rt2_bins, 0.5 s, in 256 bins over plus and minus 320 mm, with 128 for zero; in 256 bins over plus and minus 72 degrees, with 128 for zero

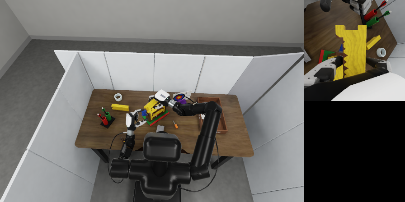R 476 43 262, 2 65 -76, 60 60 53, 43, tips -6 110 185, -5 172 180, -14 122 115, -33 124 111, -52 127 109. L 374 98 278, 36 -91 23, 49 39 78, 60, tips 9 101 185, 8 180 179, 17 124 115, 36 124 110, 55 128 108. Camera -186 30 1253, 57 1 -82, 1 -100 -1

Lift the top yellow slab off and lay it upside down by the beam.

0 106 133 134 165 116 138 255 128 128 128 128 128 128 128 128 128 128 128 128 128 128 128 127 128 128 128 128 128 90 128 128 128 128 128 128 128 128 128 128 128 128 128 128 128
